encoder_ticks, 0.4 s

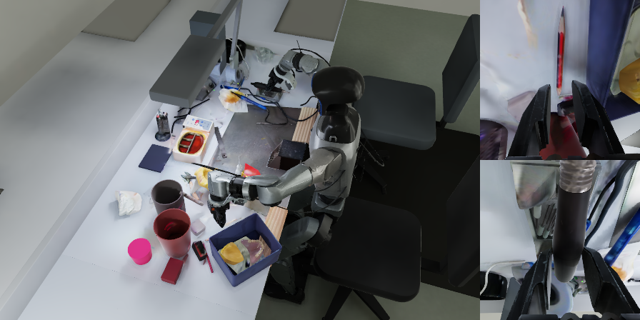R joints -69 -73 97 63 -92 -33 -44, 309 -418 50, 45 0 -89, 2 100 1, 26. L joints -94 73 -105 26 4 -40 -74, 278 291 55, -8 24 -97, -65 73 24, 18. Camera 12 896 1125, 20 -62 -76, -95 -31 0
1261,1217,3155,2761,1005,1668,1551,26,975,2875,850,2342,2097,1593,1210,18

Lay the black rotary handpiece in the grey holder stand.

1300,1238,3147,2802,1021,1690,1546,0,975,2875,850,2342,2097,1593,1210,17
